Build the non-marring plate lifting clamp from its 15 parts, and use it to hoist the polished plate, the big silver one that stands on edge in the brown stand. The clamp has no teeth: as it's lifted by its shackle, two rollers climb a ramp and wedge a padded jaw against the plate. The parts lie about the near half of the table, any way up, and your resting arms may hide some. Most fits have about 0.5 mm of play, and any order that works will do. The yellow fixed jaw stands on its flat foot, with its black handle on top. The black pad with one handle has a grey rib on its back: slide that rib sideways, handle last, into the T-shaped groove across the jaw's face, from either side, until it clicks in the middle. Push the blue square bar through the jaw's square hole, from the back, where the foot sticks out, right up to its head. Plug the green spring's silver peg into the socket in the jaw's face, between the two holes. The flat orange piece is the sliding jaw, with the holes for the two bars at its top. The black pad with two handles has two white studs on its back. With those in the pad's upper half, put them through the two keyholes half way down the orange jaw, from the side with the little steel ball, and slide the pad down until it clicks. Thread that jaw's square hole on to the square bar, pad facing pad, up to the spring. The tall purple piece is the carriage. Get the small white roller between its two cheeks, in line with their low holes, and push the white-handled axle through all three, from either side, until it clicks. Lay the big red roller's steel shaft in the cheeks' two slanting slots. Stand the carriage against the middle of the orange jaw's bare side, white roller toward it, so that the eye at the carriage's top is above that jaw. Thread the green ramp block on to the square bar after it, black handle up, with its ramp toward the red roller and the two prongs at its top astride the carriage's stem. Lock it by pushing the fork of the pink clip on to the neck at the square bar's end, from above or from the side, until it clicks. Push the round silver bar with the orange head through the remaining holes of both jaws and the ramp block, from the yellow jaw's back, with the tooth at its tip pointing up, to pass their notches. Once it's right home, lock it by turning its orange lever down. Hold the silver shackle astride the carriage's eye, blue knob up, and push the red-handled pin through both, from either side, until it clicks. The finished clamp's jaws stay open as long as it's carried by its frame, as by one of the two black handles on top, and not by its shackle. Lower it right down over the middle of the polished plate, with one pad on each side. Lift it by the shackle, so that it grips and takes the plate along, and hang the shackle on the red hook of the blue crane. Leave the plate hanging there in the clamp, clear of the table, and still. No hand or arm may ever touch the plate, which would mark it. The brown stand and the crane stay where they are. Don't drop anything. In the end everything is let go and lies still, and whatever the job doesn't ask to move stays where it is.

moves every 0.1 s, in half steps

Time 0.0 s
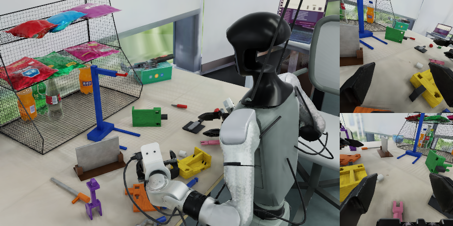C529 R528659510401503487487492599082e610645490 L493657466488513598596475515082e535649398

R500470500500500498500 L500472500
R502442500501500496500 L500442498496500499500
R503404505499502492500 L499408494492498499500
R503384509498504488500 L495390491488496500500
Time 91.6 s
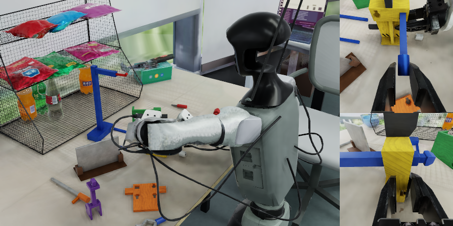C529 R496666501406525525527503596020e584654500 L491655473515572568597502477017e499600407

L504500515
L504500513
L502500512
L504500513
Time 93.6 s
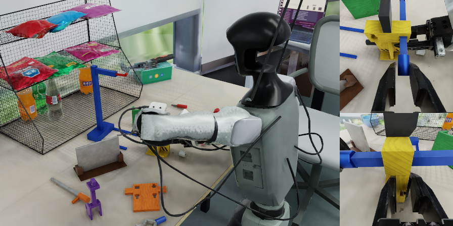C529 R496666501406525525527503596020e584654500 L495655485515572568597502477017e495601416

L502502512498500498490
L504500513
L502500510
L502502510
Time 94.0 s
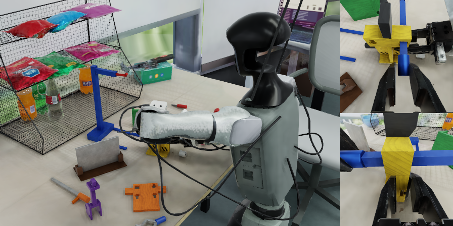C529 R496666501406525525527503596020e584654500 L495655487515572568597501477017e494601418

L504502513
L502502510
L502502510
L504502513
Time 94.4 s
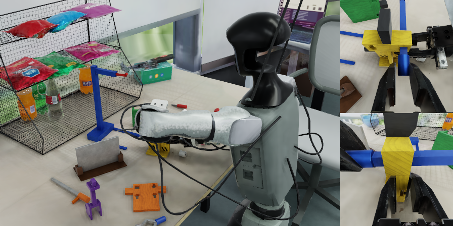C529 R496666501406525525527503596020e584654500 L496655490515572568597501477017e494601420

L502500512
L503502509
L501502506
L501502506
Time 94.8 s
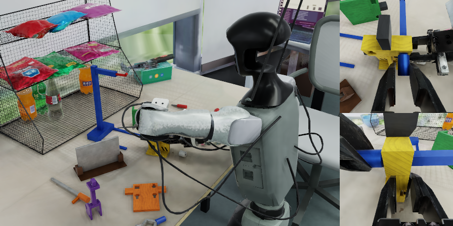C529 R496666501406525525527503596020e584654500 L497655492515572568597501477017e493601422

L503502507
L501502504
hold
hold
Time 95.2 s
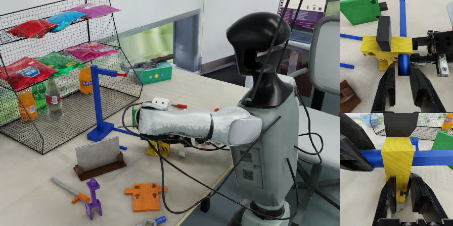C529 R496666501407525525527503596020e584654500 L497655492515572568597501477017e493601423

hold
L500500500
L500498498
hold
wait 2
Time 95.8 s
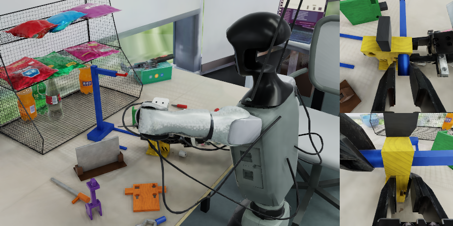C529 R496666501407525525527503596020e584654500 L497655492515572568597501477017e493601423

hold
R500500498500500500514
R500500500500500500512
R500500500500500500509
hold
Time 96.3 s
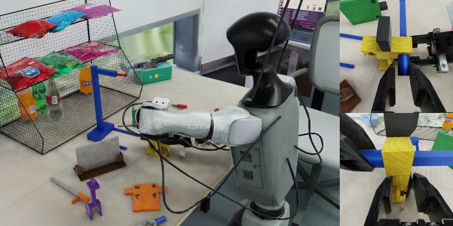C529 R496666501407525525527503596031e584654500 L497655492515572567597501477017e493601423

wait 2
R523494493
R544488488
R559494509499502494500
R559504535500506486500
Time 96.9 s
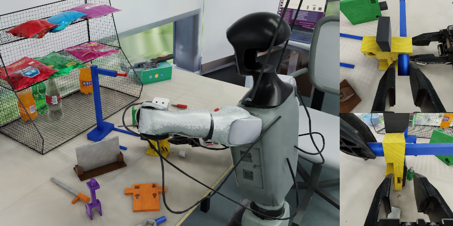C529 R504665501407527526527503596031e590653500 L497655492515572567597501477017e493601423

R539506536498506488500
R530506545496506487540
R529508561494508483540
R536512574493508481537
